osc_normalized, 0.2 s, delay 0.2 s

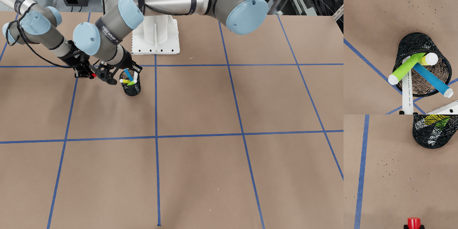R 294 -309 52, 1 29 -96, 100 -1 0, 17. L 332 -84 152, -37 31 -88, -64 -77 0, 15. Camera 850 1 807, -41 8 -91, 6 100 6

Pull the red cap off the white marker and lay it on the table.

[0.001, -0.001, -0.035, 0.000, 0.000, 0.000, 1.00, 0.006, -0.013, -0.038, 0.000, 0.000, 0.000, 0.99]
